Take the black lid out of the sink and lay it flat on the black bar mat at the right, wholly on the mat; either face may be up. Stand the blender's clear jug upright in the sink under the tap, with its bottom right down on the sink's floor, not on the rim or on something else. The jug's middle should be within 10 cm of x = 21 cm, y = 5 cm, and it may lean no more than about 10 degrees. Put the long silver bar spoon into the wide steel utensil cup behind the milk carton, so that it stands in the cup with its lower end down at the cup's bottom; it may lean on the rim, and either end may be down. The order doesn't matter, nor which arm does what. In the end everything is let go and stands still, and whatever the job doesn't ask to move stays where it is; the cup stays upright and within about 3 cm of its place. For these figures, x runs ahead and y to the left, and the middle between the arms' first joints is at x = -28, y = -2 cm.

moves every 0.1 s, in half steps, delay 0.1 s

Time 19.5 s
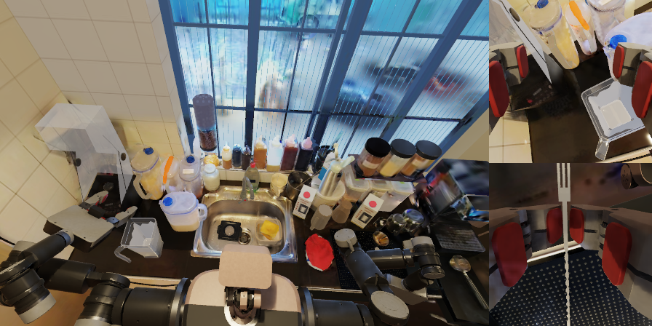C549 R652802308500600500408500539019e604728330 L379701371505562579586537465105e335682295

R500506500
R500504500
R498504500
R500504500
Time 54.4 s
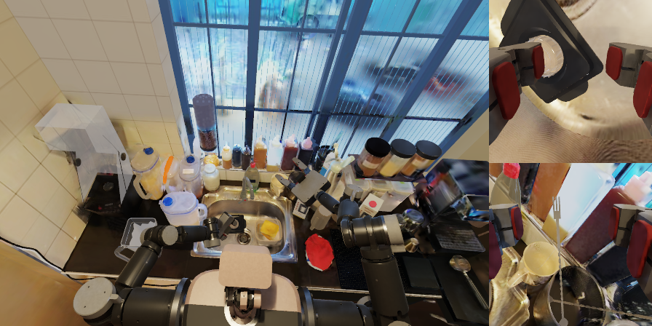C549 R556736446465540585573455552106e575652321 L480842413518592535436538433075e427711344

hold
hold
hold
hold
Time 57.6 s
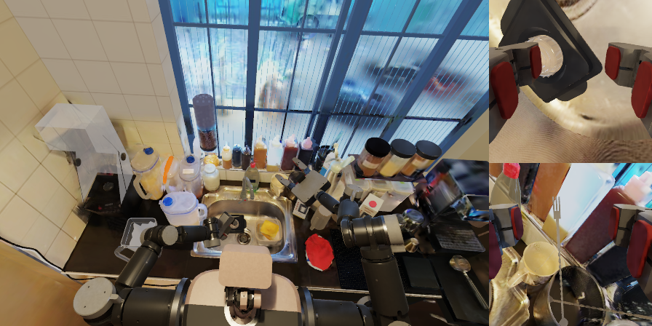C549 R556736446465540585573455552106e575652321 L481842413518592535436538433076e427711344

hold
hold
hold
hold
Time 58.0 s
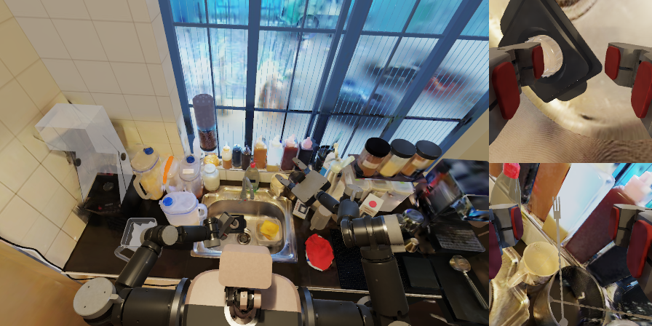C549 R556736446465540585573455552106e575652321 L481842413518592535436538433075e427711344

hold
hold
hold
hold
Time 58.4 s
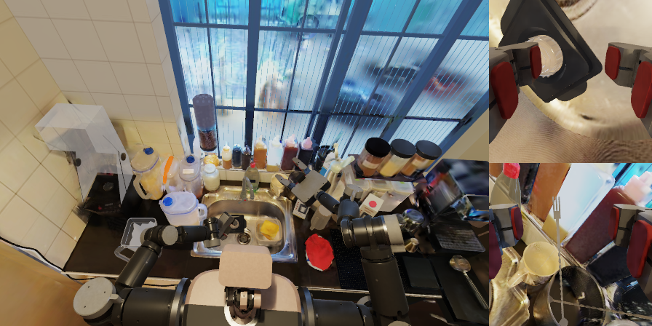C549 R556736446465540585573455552106e575652321 L481842413518592535436538433076e427711344

hold
hold
hold
hold
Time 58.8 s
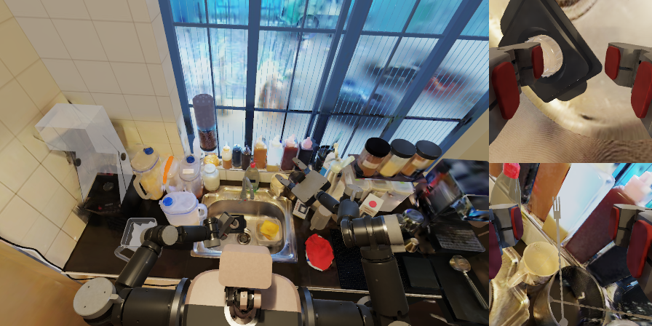C549 R556736446465540585573455552106e575652321 L481842413518592535436538433075e427711344

hold
hold
hold
hold
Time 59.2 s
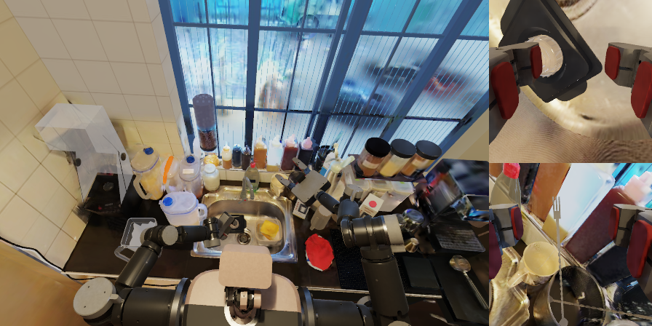C549 R556736446465540585573455552106e575652321 L481842413518592535436538433076e427711344

hold
hold
hold
hold
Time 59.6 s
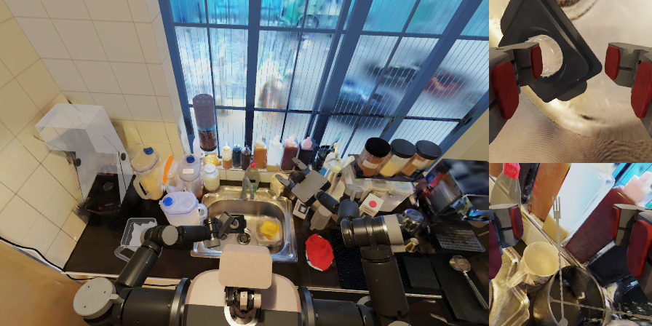C549 R556736446465540585573455552106e575652321 L481842413518592535436538433075e427711344

hold
hold
hold
hold
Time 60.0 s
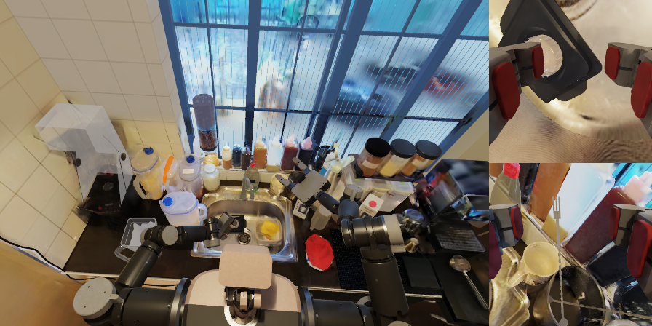C549 R556736446465540585573455552106e575652321 L481842413518592535436538433076e427711344

hold
hold
hold
hold
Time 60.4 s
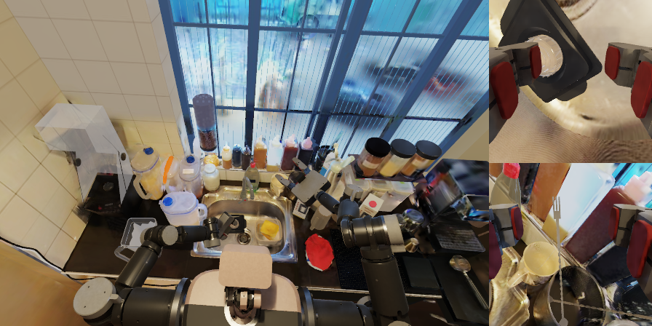C549 R556736446465540585573455552106e575652321 L481842413518592535436538433076e427711344

hold
hold
hold
hold
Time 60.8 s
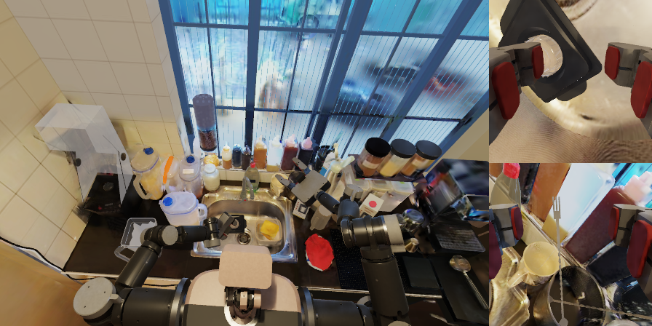C549 R556736446465540585573455552106e575652321 L481842413518592535436538433075e427711344

hold
hold
hold
hold
